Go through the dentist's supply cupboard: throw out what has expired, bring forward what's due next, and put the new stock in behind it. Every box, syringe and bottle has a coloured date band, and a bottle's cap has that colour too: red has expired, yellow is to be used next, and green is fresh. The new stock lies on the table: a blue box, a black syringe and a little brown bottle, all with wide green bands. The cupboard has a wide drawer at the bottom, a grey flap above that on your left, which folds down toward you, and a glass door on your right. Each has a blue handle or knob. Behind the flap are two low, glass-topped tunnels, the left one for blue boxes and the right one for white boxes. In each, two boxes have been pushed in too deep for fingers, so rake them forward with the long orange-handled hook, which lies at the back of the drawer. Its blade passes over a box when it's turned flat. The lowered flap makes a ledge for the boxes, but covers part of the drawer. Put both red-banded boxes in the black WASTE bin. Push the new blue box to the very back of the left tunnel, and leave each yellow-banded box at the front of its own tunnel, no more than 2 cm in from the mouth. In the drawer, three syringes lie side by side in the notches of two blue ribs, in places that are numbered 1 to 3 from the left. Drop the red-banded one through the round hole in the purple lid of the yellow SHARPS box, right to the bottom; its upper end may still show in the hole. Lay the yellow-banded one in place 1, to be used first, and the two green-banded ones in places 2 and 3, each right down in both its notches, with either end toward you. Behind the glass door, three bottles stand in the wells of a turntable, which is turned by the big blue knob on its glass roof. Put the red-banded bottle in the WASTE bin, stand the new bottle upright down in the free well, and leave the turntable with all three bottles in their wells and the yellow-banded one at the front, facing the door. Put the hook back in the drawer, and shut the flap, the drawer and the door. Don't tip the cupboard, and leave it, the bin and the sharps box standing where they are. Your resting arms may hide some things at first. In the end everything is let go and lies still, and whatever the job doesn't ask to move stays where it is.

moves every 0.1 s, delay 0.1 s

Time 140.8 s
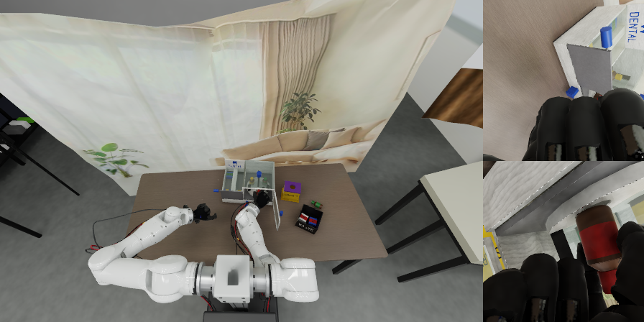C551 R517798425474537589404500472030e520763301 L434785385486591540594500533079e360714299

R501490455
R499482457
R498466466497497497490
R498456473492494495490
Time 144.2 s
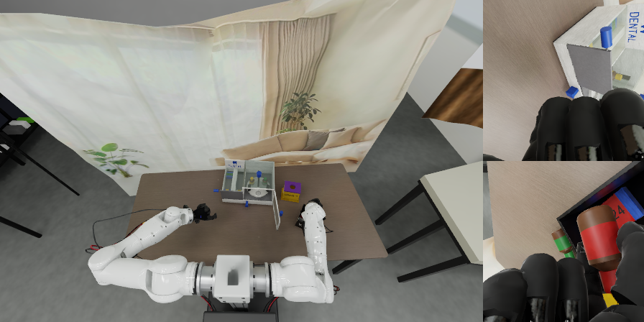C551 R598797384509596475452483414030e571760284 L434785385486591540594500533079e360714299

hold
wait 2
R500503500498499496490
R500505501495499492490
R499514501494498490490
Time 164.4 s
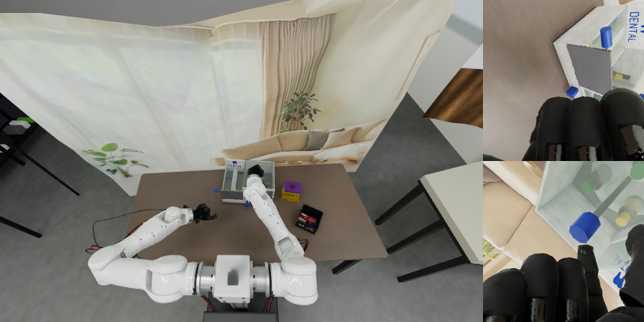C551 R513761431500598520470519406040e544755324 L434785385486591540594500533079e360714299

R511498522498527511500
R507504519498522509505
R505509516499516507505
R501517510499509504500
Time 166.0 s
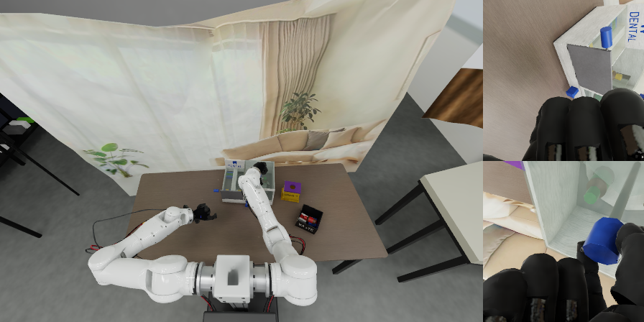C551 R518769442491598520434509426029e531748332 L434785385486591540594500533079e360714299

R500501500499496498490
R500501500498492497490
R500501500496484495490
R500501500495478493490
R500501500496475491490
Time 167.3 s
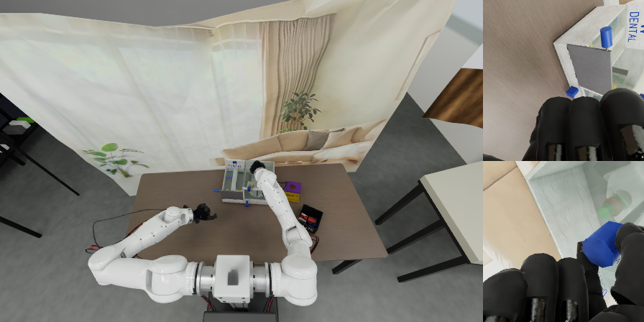C551 R518769443514598513524510403028e556746331 L434785385486591540594500533079e360714299

R499500500504474489490
R499500500505474490490
R499500499506473491490
R499500499507473491490e528473505
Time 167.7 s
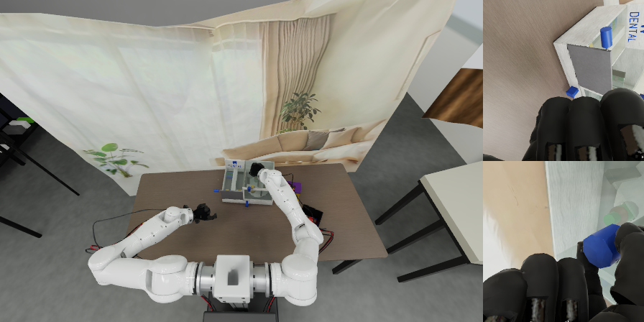C551 R518769443520594527559510420028e567740332 L434785385486591540594500533079e360714299

R499500499508473491490
R499500499508474492490
R498500498508475494490
R498500498505482496490
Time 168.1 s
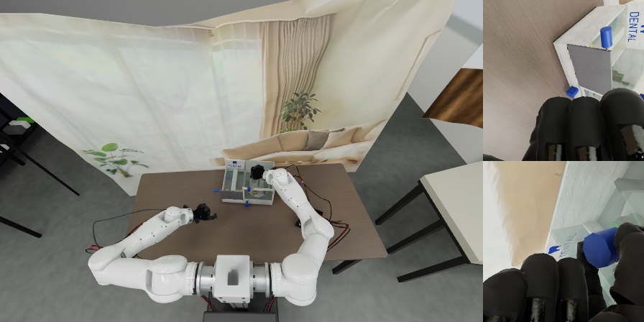C551 R518769443517588545585510448028e575731334 L434785385486591540594500533079e360714299

R499500498503488497490
R498500498501494498490
R498500498
R498500498
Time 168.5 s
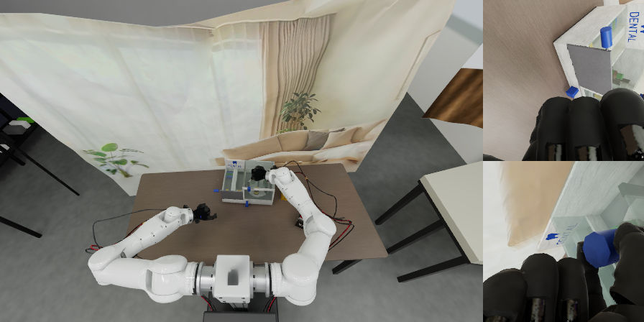C551 R517769443514585551592509461028e577727335 L434785385486591540594500533079e360714299

R498500498
R498500498
R498500498
R498500498
R498500498
R498501498501495500490
R498501498502490499490
R498501498502488499490
R498501498502488499490
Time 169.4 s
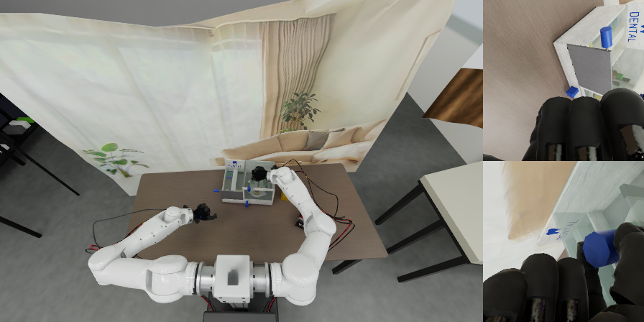C551 R517769443510583555595509469028e577726336 L434785385486591540594500533079e360714299

R498501498501493499490
R498501498
R498500498
R498500498
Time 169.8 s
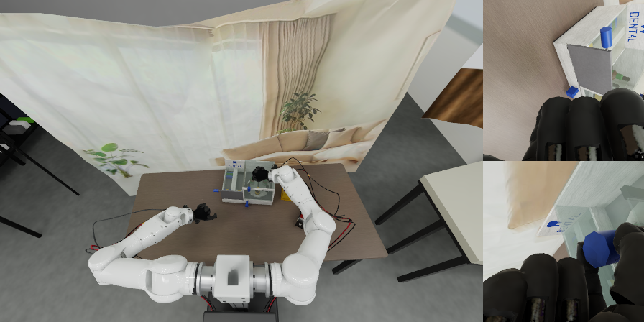C551 R517769443506582557597509476028e576725337 L434785385486591540594500533079e360714299

R498501498
R498501498
R498501498
R498500498
R498500498499499500523
R498501498499499500523
R498501498500499500519
hold
R499498500
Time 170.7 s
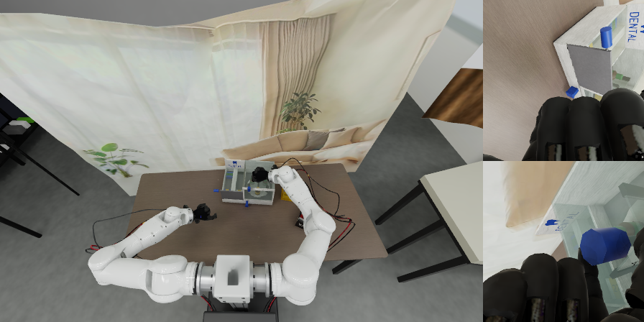C551 R517770442506583556597509477046e576725337 L434785385486591540594500533079e360714299

hold
hold
R500494496
R500488493
R503481480499502501500
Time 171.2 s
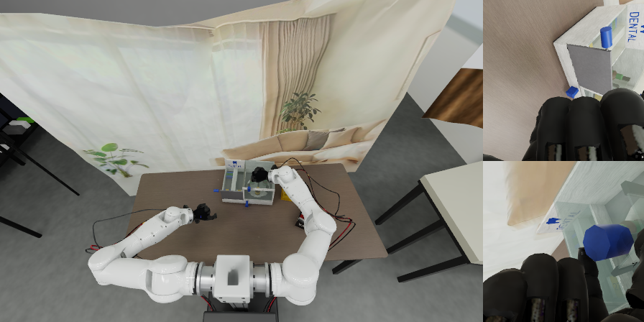C551 R517768441506582556597509477046e578725336 L434785385486591540594500533079e360714299

R507476469498504501500
R515479455497508502513
R520483446496511503513
R523488440495512503516
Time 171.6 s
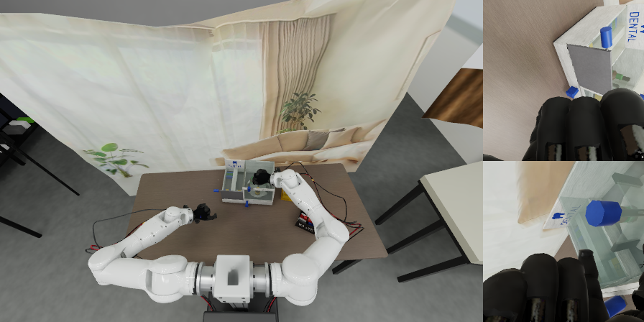C551 R520760428509585553594511468055e589724325 L434785385486591540594500533079e360714299

R523488440495512503510
R523489442495512503513
R523490445495511502509
R517493459496508501508
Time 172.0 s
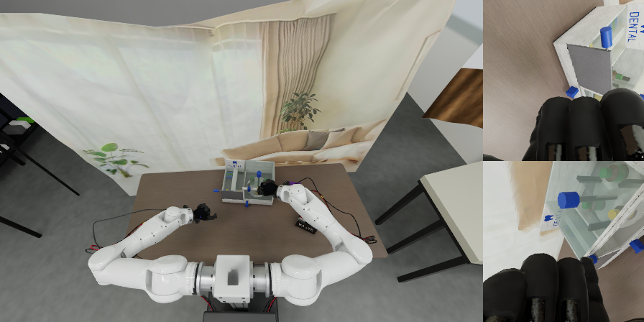C551 R529754405512589544586513450073e602720306 L434785385486591540594500533079e360714299

R511496473498505500505
R505499488
R502500496
hold
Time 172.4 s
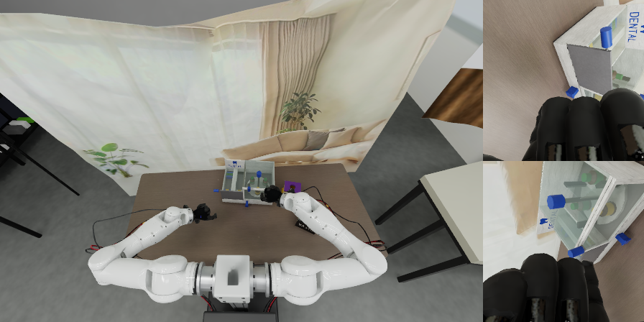C551 R532753396514590541582512445079e607713297 L434785385486591540594500533079e360714299

hold
hold
hold
hold
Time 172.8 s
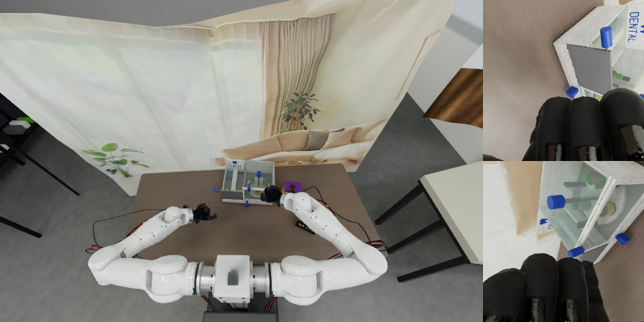C551 R532753396514590541582512445079e607713297 L434785385486591540594500533079e360714299

hold
hold
hold
hold
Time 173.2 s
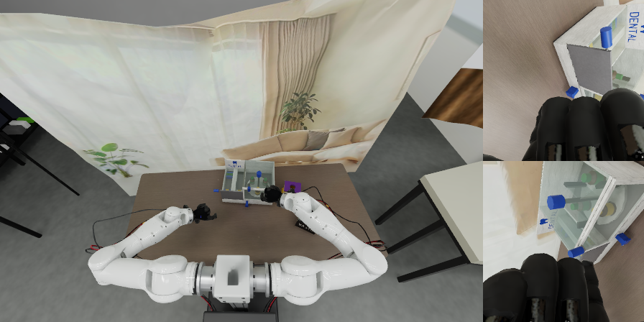C551 R532753396514590541582512445079e607713297 L434785385486591540594500533079e360714299

hold
hold
hold
hold
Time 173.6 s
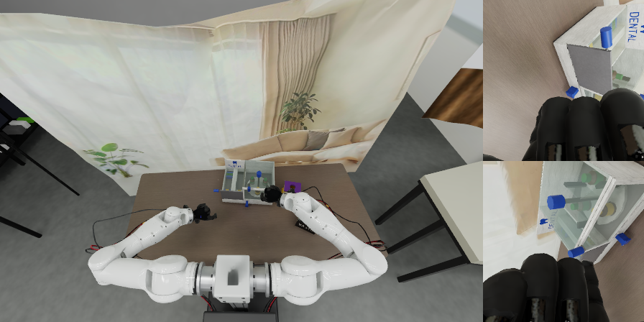C551 R532753396514590541582512445079e607713297 L434785385486591540594500533079e360714299

done
